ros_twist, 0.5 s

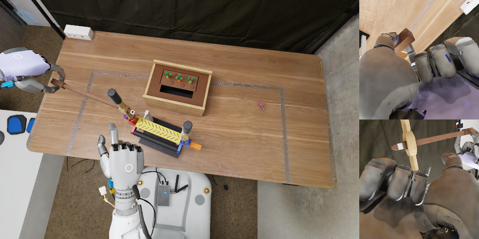R 424 172 356, 73 53 -44, -69 57 -45, 32, tips -64 -139 231, -60 -181 231, -30 -142 132, -10 -145 128, 10 -152 121. L 582 381 314, 2 -1 -100, 97 -25 2, 15, tips -52 160 213, -52 186 215, -24 158 120, -4 160 116, 15 166 107. Camera 337 -46 882, 26 2 -96, 8 -100 0

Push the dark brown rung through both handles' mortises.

right_twist: {linear: {x: 0.000, y: 0.000, z: 0.000}, angular: {x: 0.00, y: 0.00, z: 0.00}}
right_gripper: {position: 0.035}
right_thumb: {thumb_x: 0.000, thumb_y: 0.000, thumb_z: 0.000}
right_index: {index_x: 0.000, index_y: 0.000, index_z: 0.000}
right_middle: {middle_x: 0.000, middle_y: 0.000, middle_z: 0.000}
right_ring: {ring_x: 0.000, ring_y: 0.000, ring_z: 0.000}
right_little: {little_x: 0.000, little_y: 0.000, little_z: 0.000}
left_twist: {linear: {x: -0.032, y: -0.099, z: 0.001}, angular: {x: 0.00, y: 0.02, z: 0.01}}
left_gripper: {position: 0.000}
left_thumb: {thumb_x: 0.000, thumb_y: 0.000, thumb_z: 0.000}
left_index: {index_x: 0.000, index_y: 0.000, index_z: 0.000}
left_middle: {middle_x: 0.000, middle_y: 0.000, middle_z: 0.000}
left_ring: {ring_x: 0.000, ring_y: 0.000, ring_z: 0.000}
left_little: {little_x: 0.000, little_y: 0.000, little_z: 0.000}
